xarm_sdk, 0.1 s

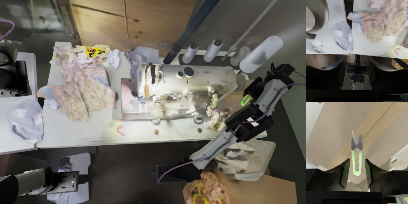R 338 -672 123, 24 -33 -91, -76 -65 4, 40. L 277 312 293, 46 6 -88, 9 -100 -2, 52. Camera 3 -3 852, 38 -19 -90, -8 -98 17
right.set_servo_cartesian([337.8, -672.4, 122.6, 177.6, -23.8, -48.3])
right.set_gripper_position(395)
left.set_servo_cartesian([277.5, 311.6, 293.4, -178.6, -27.8, 4.4])
left.set_gripper_position(507)

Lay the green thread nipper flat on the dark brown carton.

right.set_servo_cartesian([329.1, -660.7, 151.5, 179.0, -25.4, -48.8])
right.set_gripper_position(405)
left.set_servo_cartesian([277.4, 311.7, 293.5, -178.5, -27.9, 4.3])
left.set_gripper_position(506)
